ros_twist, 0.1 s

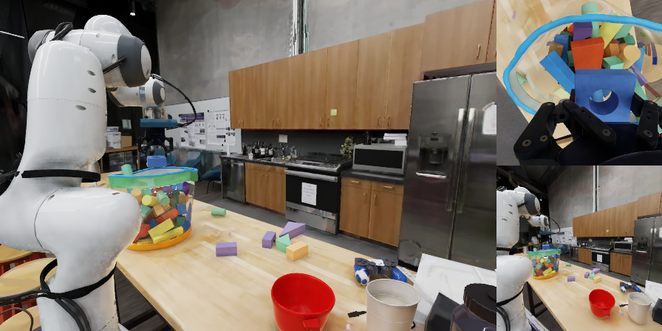R 488 385 323, -2 5 -100, -83 55 5, 74. Camera -175 -472 459, 84 51 -16, 51 -86 -3

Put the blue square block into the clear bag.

twist: {linear: {x: 0.002, y: 0.032, z: -0.004}, angular: {x: 0.00, y: 0.00, z: 0.10}}
gripper: {position: 0.034}
